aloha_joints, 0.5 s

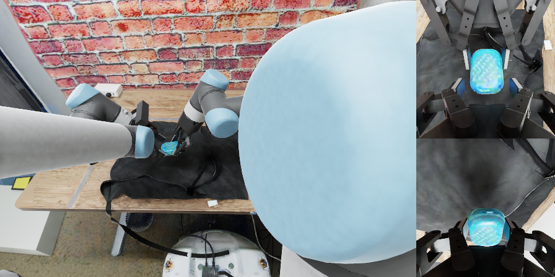R joints -164 -68 106 -131 -60 94, 485 153 121, -10 49 -86, -98 -21 0, 50. L joints -186 -80 128 -149 -123 69, 475 200 130, 11 -56 -82, -98 -20 0, 66. Camera 28 20 654, 68 2 -73, 2 -100 -1
[-3.246, -1.402, 2.228, -2.605, -2.148, 1.206, 0.78, -2.869, -1.183, 1.857, -2.283, -1.045, 1.644, 0.59]

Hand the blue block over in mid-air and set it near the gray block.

[-3.261, -1.381, 2.237, -2.643, -2.146, 1.188, 0.76, -2.869, -1.183, 1.857, -2.283, -1.045, 1.644, 0.12]
